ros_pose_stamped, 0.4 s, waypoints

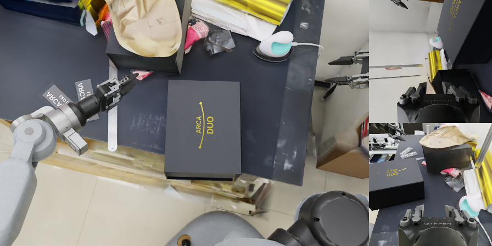R 202 -564 263, 66 38 -65, 50 -87 0, 47. L 535 -182 224, -1 -97 -26, 0 26 -97, 35. Camera 150 -17 1091, 23 -20 -95, -66 -75 0
right_pose: {position: {x: 0.2020, y: -0.5643, z: 0.2627}, orientation: {x: -0.877, y: -0.236, z: -0.404, w: 0.108}}
right_gripper: {position: 0.0471}
left_pose: {position: {x: 0.5346, y: -0.1821, z: 0.2235}, orientation: {x: -0.005, y: -0.794, z: 0.608, w: 0.004}}
left_gripper: {position: 0.0347}

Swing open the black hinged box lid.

right_pose: {position: {x: 0.2720, y: -0.4946, z: 0.2430}, orientation: {x: -0.857, y: -0.314, z: -0.384, w: 0.138}}
right_gripper: {position: 0.0463}
left_pose: {position: {x: 0.3807, y: -0.1371, z: 0.2143}, orientation: {x: -0.026, y: -0.763, z: 0.645, w: 0.021}}
left_gripper: {position: 0.0361}
